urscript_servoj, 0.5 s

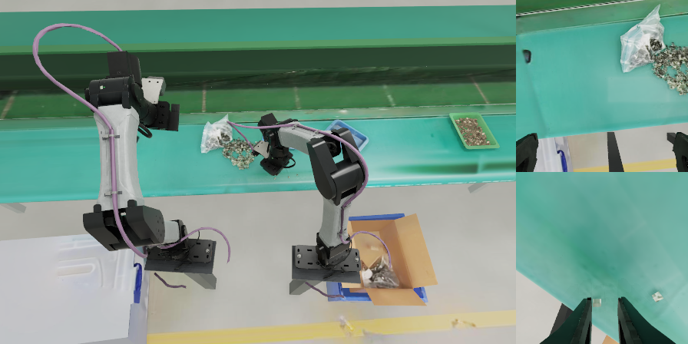R joints 30 109 69 -47 -1 -22, 296 -55 35, 3 5 -100, 78 -62 0, 17. L joints 13 75 91 -78 5 11, 279 275 307, 48 1 -88, 0 -100 -2, 90. Camera -188 -9 894, 48 1 -87, 5 -100 2
servoj([0.5241, 1.8952, 1.2023, -0.8246, -0.0216, -0.3816]) # right
rq_move(207) # right
servoj([0.2208, 1.3064, 1.5911, -1.3633, 0.0928, 0.1994]) # left
rq_move(0) # left

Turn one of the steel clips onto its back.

servoj([0.5370, 1.9137, 1.1905, -0.8469, -0.0025, -0.3843]) # right
rq_move(208) # right
